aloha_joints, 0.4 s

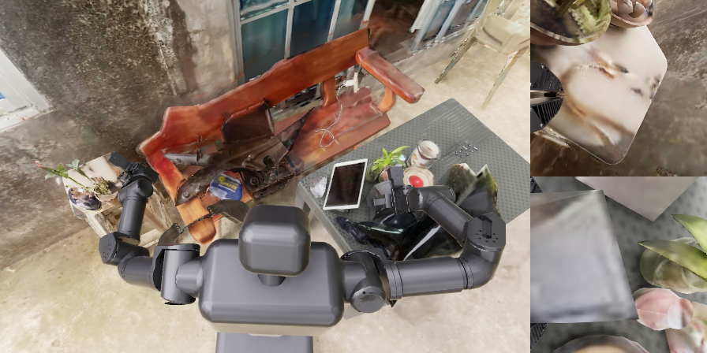R joints 29 -101 -6 -104 -103 39 -9, 406 -468 36, 36 5 -93, 13 -99 0, 94. L joints -19 49 -11 -76 88 13 71, 483 658 26, 25 71 -67, 94 -33 0, 5. Camera -151 22 1223, 49 0 -87, 3 -100 1
[-0.338, 0.853, -0.193, -1.320, 1.542, 0.221, 1.233, 0.05, 0.512, -1.756, -0.098, -1.818, -1.803, 0.678, -0.155, 0.99]

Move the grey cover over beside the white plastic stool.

[-0.355, 0.838, -0.208, -1.276, 1.528, 0.217, 1.208, 0.00, 0.513, -1.756, -0.099, -1.817, -1.804, 0.678, -0.155, 0.97]
